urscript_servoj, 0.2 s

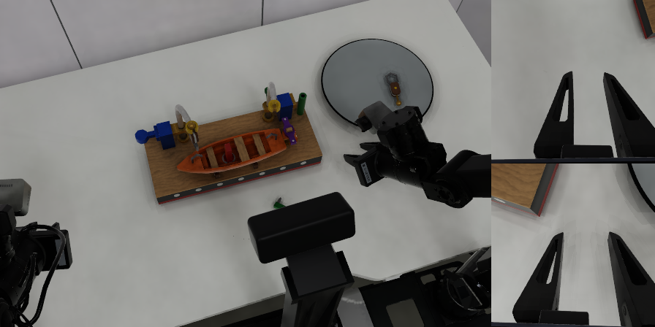R joints 25 85 -26 -13 -3 7, 273 -223 48, 66 24 -71, 30 -95 -4, 38. L joints -6 63 -57 38 -6 6, 224 303 185, 69 -17 -71, -23 -97 0, 29. Camera -105 101 902, 43 -13 -89, -28 -96 0
servoj([0.4416, 1.4792, -0.4502, -0.2333, -0.0589, 0.1216]) # right
rq_move(154) # right
servoj([-0.1068, 1.1050, -0.9904, 0.6691, -0.1014, 0.1088]) # left
rq_move(180) # left

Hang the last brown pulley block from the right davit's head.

servoj([0.3376, 1.5113, -0.4975, -0.2106, -0.0565, 0.1225]) # right
rq_move(153) # right
rq_move(179) # left
